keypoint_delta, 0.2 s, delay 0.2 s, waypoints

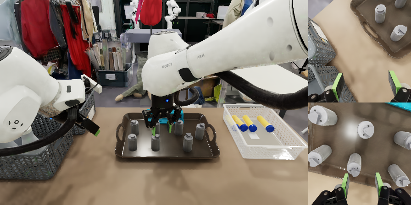R 28 436 536, -1 100 0, 95 1 31, 54. L -225 390 496, 21 85 48, 84 9 -53, 85. Camera 532, 0 51 86, 100 0 0

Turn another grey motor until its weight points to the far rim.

R488501501502500514499500488
